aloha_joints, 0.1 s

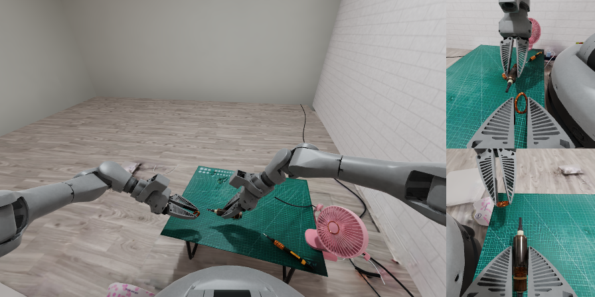R joints 15 -44 -86 -93 42 -36 37, 515 14 74, 7 57 -82, 99 -17 -3, 28. L joints -2 52 80 -55 -45 -24 -71, 495 140 94, -3 -83 -56, -100 3 0, 24. Base. Camera 39 23 691, 84 0 -54, 1 -100 1
[-0.041, 0.908, 1.395, -0.965, -0.782, -0.410, -1.246, 0.20, 0.258, -0.768, -1.500, -1.628, 0.736, -0.621, 0.643, 0.24, 0.000, 0.000, 0.000]

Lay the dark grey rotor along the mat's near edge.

[-0.041, 0.908, 1.395, -0.965, -0.782, -0.410, -1.246, 0.15, 0.257, -0.792, -1.509, -1.636, 0.710, -0.562, 0.670, 0.15, 0.000, 0.000, 0.000]
